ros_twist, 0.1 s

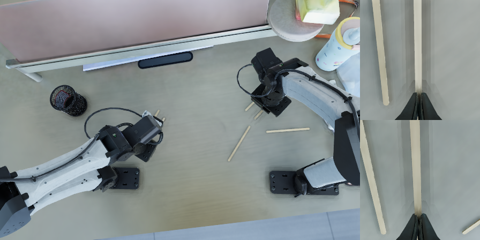R 238 -203 34, -5 -2 -100, -68 -73 5, 4. L 113 189 26, 16 -8 -98, -50 -87 -1, 4. Camera -7 -7 860, 24 10 -97, 3 -100 -10

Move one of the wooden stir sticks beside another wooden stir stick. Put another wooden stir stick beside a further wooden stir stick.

right_twist: {linear: {x: 0.004, y: 0.012, z: -0.005}, angular: {x: 0.00, y: 0.01, z: -0.03}}
right_gripper: {position: 0.000}
left_twist: {linear: {x: 0.013, y: 0.018, z: -0.008}, angular: {x: -0.02, y: -0.02, z: 0.02}}
left_gripper: {position: 0.000}
